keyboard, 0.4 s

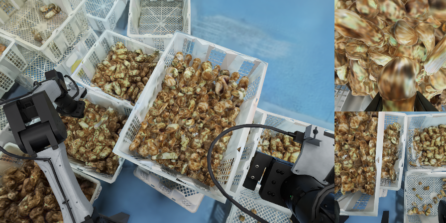R 221 432 42, 16 88 44, 94 0 -34, 98. L -379 885 322, 1 100 -3, 99 -1 -16, 30. Camera 1119, 1 93 36, 100 -1 0

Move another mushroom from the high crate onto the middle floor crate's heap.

L> a4 f33 w1 x2
